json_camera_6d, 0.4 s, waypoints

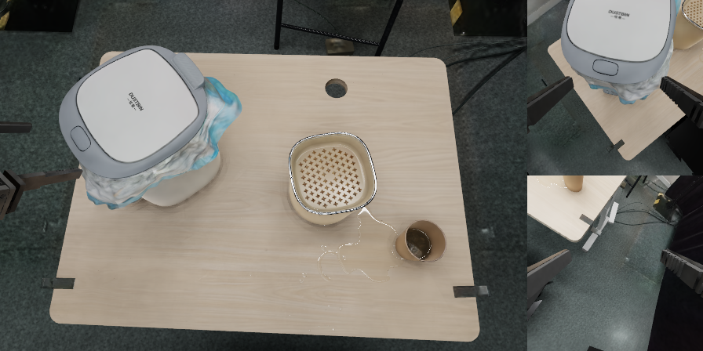R 469 281 431, 4 -31 95, 83 -52 -20, 92. L -276 -32 469, 35 -12 93, 77 61 -21, 92. Camera 737, -2 -31 -95
{"right": {"position": [0.469, 0.281, 0.431], "rotation": [-0.556, -0.797, -0.236, 0.831, -0.519, -0.201], "gripper": 0.092}, "left": {"position": [-0.276, -0.032, 0.469], "rotation": [0.538, -0.786, -0.306, 0.765, 0.607, -0.214], "gripper": 0.092}}

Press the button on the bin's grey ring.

{"right": {"position": [0.469, 0.281, 0.431], "rotation": [-0.556, -0.797, -0.236, 0.831, -0.519, -0.201], "gripper": 0.092}, "left": {"position": [-0.270, -0.054, 0.457], "rotation": [0.546, -0.756, -0.361, 0.737, 0.639, -0.222], "gripper": 0.092}}
